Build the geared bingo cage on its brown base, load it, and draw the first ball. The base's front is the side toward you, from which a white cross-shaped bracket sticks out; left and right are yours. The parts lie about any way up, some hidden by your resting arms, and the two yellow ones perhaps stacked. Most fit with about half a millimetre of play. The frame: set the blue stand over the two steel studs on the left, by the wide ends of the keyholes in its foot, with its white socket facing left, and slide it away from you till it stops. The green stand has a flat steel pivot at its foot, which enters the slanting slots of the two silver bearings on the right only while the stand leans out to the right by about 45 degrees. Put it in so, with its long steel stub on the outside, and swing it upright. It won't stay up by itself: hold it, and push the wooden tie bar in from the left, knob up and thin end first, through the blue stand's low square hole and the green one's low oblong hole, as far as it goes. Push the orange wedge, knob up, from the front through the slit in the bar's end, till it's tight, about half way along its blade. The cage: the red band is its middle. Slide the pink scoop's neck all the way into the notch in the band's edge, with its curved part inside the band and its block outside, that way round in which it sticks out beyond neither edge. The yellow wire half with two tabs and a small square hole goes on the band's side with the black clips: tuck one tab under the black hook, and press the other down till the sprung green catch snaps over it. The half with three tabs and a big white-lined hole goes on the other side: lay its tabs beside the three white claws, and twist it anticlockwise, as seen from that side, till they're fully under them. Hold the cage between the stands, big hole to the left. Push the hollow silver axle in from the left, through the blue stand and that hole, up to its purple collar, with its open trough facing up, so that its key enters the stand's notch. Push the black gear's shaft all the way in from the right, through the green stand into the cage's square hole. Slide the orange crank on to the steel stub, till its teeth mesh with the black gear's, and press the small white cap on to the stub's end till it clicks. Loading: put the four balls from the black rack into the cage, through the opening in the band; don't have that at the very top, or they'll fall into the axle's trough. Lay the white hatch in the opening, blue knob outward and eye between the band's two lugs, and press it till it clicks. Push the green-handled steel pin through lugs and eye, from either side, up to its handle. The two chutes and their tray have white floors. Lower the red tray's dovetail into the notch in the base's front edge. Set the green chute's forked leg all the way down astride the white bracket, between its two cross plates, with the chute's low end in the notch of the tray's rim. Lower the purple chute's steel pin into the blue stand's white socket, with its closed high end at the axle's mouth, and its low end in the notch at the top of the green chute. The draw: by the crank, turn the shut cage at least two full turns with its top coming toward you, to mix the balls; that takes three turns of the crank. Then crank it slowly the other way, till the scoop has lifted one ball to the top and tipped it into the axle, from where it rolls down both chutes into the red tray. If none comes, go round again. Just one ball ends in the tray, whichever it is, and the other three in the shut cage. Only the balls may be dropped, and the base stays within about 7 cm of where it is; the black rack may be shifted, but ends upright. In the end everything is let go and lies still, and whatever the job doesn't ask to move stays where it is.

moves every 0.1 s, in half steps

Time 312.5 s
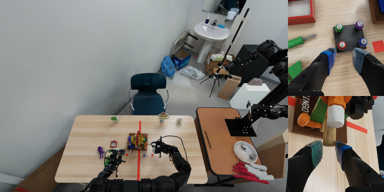C552 R505795357426549546505436577015e550735291 L437810342511570571599502483023e406748265

L499508507
L500510509
L501510511
L500512509
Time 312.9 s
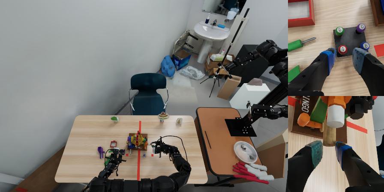C552 R505795357426549546505436577015e550735291 L438811344511570571599502483023e408748266

L500512509
L499508507
L499504503501498502477
L499502498501500502477
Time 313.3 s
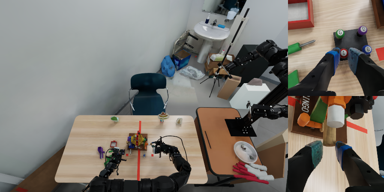C552 R505795357426549546505436577015e550735291 L438812345510569571599502483011e409749267

L501502497500500500489
L496502497498500501489
L496502497498498501489
hold
hold
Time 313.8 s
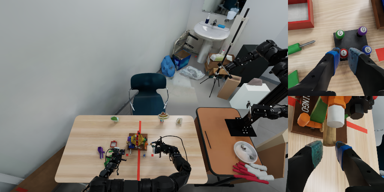C552 R505795357426549546505436577015e550735291 L438812345510569571599503484011e409749267

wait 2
L500474500
L502446499
L533416507506502499490
L561406513508500498490
